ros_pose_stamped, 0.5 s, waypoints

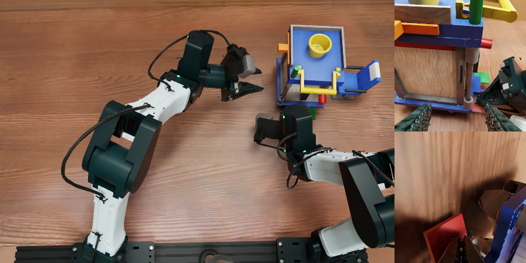R 359 -221 30, 74 -15 -66, 67 4 74, 0. L 405 -116 155, 2 -97 -25, -100 -1 0, 40. Camera 18 46 899, 33 -1 -95, -3 -100 0
right_pose: {position: {x: 0.3590, y: -0.2212, z: 0.0299}, orientation: {x: 0.652, y: 0.635, z: 0.232, w: 0.342}}
right_gripper: {position: 0.0000}
left_pose: {position: {x: 0.4049, y: -0.1155, z: 0.1555}, orientation: {x: 0.563, y: -0.557, z: 0.436, w: 0.427}}
left_gripper: {position: 0.0396}

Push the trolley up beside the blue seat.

right_pose: {position: {x: 0.3532, y: -0.2207, z: 0.0329}, orientation: {x: 0.658, y: 0.639, z: 0.215, w: 0.335}}
left_gripper: {position: 0.0401}
